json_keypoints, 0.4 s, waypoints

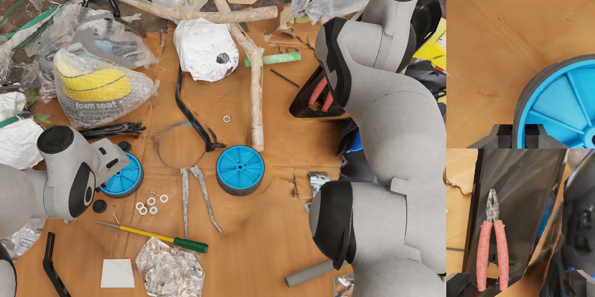R 755 -467 157, 4 -4 -100, -54 -84 1, 77. L 537 211 28, -1 0 -100, 59 -80 0, 10. Camera 200 -88 973, 41 -3 -91, -7 -100 0
{"right": {"points": [750.7, -462.9, 277.1, 781.6, -426.3, 156.7, 729.0, -508.4, 157.8]}, "left": {"points": [537.8, 211.5, 148.1, 546.0, 199.1, 28.1, 528.2, 223.2, 28.1]}}

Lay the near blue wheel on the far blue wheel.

{"right": {"points": [750.6, -462.8, 277.0, 781.4, -425.9, 156.7, 728.8, -508.5, 157.7]}, "left": {"points": [537.4, 211.4, 169.5, 543.3, 203.1, 49.5, 531.4, 219.2, 49.5]}}
